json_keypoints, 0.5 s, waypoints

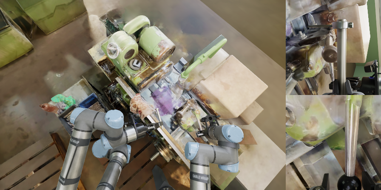R 504 -162 450, -1 0 -100, 78 -63 -1, 47. L 363 94 589, 76 -51 -41, 28 -30 91, 11. Camera 276 148 1338, 20 17 -97, 62 -78 0
{"right": {"points": [505.0, -162.8, 569.8, 478.0, -141.5, 450.1, 529.8, -183.4, 449.5]}, "left": {"points": [272.3, 154.5, 637.9, 367.9, 88.8, 603.3, 359.0, 98.4, 574.8]}}

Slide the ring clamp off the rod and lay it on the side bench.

{"right": {"points": [506.8, -164.5, 708.1, 479.5, -143.3, 588.5, 531.6, -184.2, 587.7]}, "left": {"points": [272.3, 154.8, 637.6, 366.3, 90.6, 598.3, 360.6, 96.7, 579.8]}}
